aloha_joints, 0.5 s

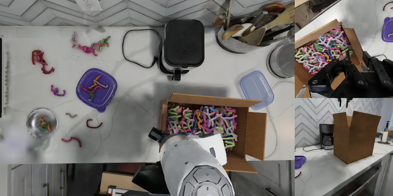R joints -1 -19 6 -102 3 88 28, 456 61 368, 3 -1 -100, 39 92 1, 35. Camera 542 154 967, 3 -2 -100, 15 -99 3
[-0.021, -0.323, 0.113, -1.783, 0.045, 1.528, 0.486, 0.40]

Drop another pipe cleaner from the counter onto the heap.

[0.005, -0.306, 0.220, -1.777, 0.077, 1.520, 0.782, 0.39]
